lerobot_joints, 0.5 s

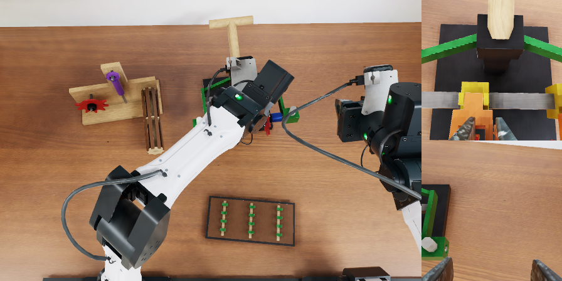R joints 2 65 61 -34 -2 -2, 348 -222 269, 80 8 -60, 10 -99 1, 46. L joints -41 113 97 -44 -27 -41, 419 -12 165, 63 5 -78, 11 -99 2, 11. Camera 25 41 881, 37 2 -93, 0 -100 -2
{"right_j1.pos": 2.4, "right_j2.pos": 64.9, "right_j3.pos": 61.4, "right_j4.pos": -33.9, "right_j5.pos": -2.4, "right_j6.pos": -1.8, "right_grip.pos": 50, "left_j1.pos": -40.5, "left_j2.pos": 113.1, "left_j3.pos": 96.6, "left_j4.pos": -44.1, "left_j5.pos": -27.0, "left_j6.pos": -40.7, "left_grip.pos": 12}

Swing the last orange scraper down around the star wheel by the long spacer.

{"right_j1.pos": 2.4, "right_j2.pos": 64.9, "right_j3.pos": 61.4, "right_j4.pos": -33.9, "right_j5.pos": -2.4, "right_j6.pos": -1.8, "right_grip.pos": 50, "left_j1.pos": -40.6, "left_j2.pos": 113.8, "left_j3.pos": 94.6, "left_j4.pos": -43.0, "left_j5.pos": -27.3, "left_j6.pos": -40.8, "left_grip.pos": 12}
